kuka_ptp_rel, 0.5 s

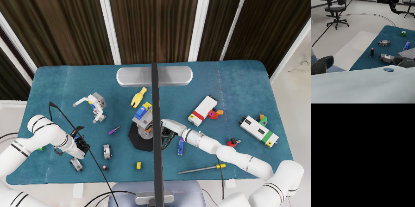R joints 27 -86 50 -102 -59 0 -8, 356 -11 216, -41 86 -29, 90 43 1, 100, tips -15 71 143, -23 158 148, -24 69 86, -40 74 74, -55 78 62. L joints -36 -50 -73 -98 -104 81 -3, 391 288 256, 88 -25 -41, -38 18 -91, 49, tips -11 88 129, 3 131 152, 10 72 83, 28 75 80, 45 79 71. Camera -43 0 1238, 49 -2 -87, -6 -100 -1

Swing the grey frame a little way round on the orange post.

R: PTP_REL {A1 4.20, A2 2.16, A3 -6.31, A4 -2.93, A5 2.77, A6 8.08, A7 0.21}
R: GRIP(106.0)
L: GRIP(54.2)
